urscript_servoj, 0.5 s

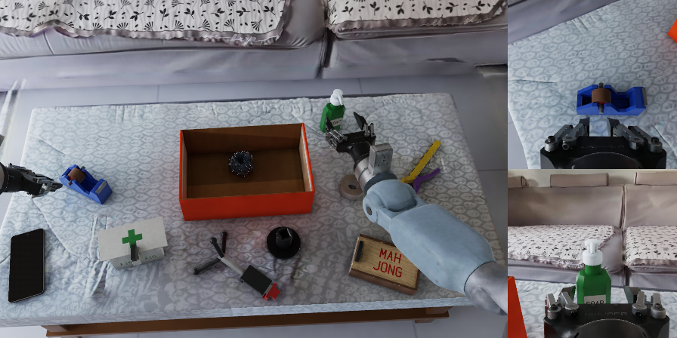R joints -5 57 -52 51 76 15 11, 808 -250 72, 95 16 -25, 16 -99 -1, 70. L joints -13 -32 55 -62 -58 37 31, 644 414 83, 43 -24 -87, -50 -86 -1, 25. Camera 116 -3 967, 52 -2 -85, -5 -100 0
servoj([-0.0876, 0.9934, -0.9052, 0.8866, 1.3203, 0.2679, 0.1854]) # right
rq_move(82) # right
servoj([-0.2264, -0.5559, 0.9600, -1.0835, -1.0079, 0.6537, 0.5455]) # left
rq_move(194) # left

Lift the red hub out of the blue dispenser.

servoj([-0.1035, 0.9311, -0.9126, 1.0001, 1.3103, 0.2674, 0.2255]) # right
rq_move(79) # right
servoj([-0.2352, -0.6370, 1.0489, -0.9933, -1.0682, 0.5900, 0.5194]) # left
rq_move(195) # left
